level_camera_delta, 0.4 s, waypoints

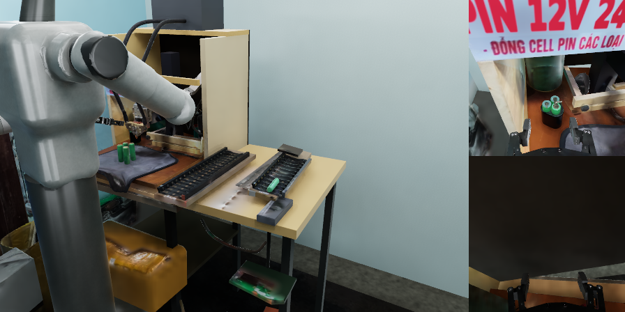R -149 398 1530, 24 40 89, 80 44 -41, 69. L -459 408 1413, 55 34 76, 81 0 -59, 56. Camera 515, 0 36 93, 100 0 0

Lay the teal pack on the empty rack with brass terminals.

R497542487481487484501 L500500500500500500499
